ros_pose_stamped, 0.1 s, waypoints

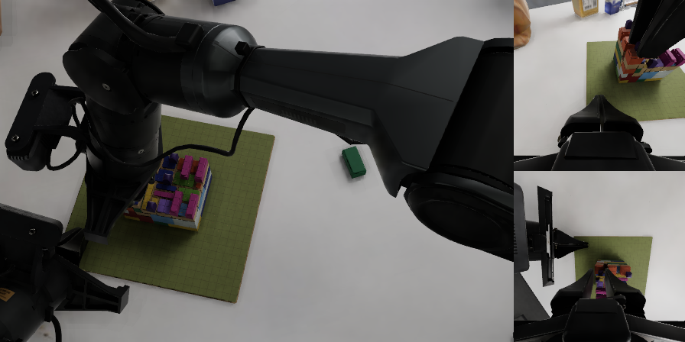R 288 67 77, 0 18 -98, 88 -46 -8, 19. L 272 132 13, 62 -40 -68, -54 -84 0, 0. Camera 8 -3 688, 39 -9 -92, -27 -96 -2
right_pose: {position: {x: 0.2884, y: 0.0667, z: 0.0773}, orientation: {x: -0.854, y: -0.512, z: -0.048, w: 0.076}}
right_gripper: {position: 0.0188}
left_pose: {position: {x: 0.2722, y: 0.1320, z: 0.0133}, orientation: {x: 0.879, y: -0.256, z: 0.387, w: 0.112}}
left_gripper: {position: 0.0000}

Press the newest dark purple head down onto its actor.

right_pose: {position: {x: 0.2898, y: 0.0631, z: 0.0791}, orientation: {x: -0.857, y: -0.509, z: -0.046, w: 0.068}}
right_gripper: {position: 0.0201}
left_pose: {position: {x: 0.2683, y: 0.1331, z: 0.0073}, orientation: {x: 0.887, y: -0.258, z: 0.368, w: 0.108}}
